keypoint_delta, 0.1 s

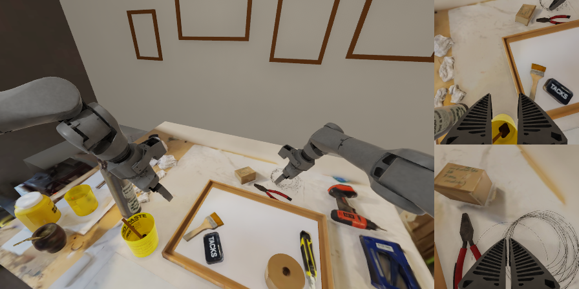R 310 642 650, -24 92 30, 79 0 62, 6. L -186 469 419, 19 93 31, 81 4 -59, 55. Base. Camera 661, 0 54 84, 100 0 0

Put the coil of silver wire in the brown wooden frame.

R499499500505501504496501497 L500500500504500497496500503 B500500500
